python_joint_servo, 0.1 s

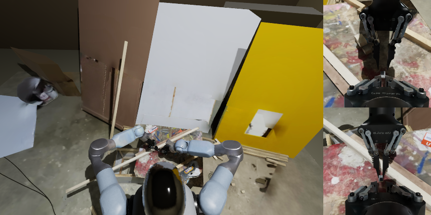R joints 23 46 -84 106 76 -27 2, 448 -1 79, 25 53 -81, 91 -42 0, 18. L joints -25 -58 83 -74 -41 -2 57, 459 21 72, -24 -53 -81, -91 41 0, 9. Camera -49 10 1250, 66 -3 -75, -5 -100 0
right.servo_j([0.408, 0.797, -1.459, 1.855, 1.331, -0.479, 0.042])
right.gripper.move(0.018)
left.servo_j([-0.431, -1.011, 1.443, -1.295, -0.718, -0.036, 1.000])
left.gripper.move(0.009)

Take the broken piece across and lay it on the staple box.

right.servo_j([0.432, 0.828, -1.509, 1.835, 1.353, -0.441, 0.048])
left.gripper.move(0.000)
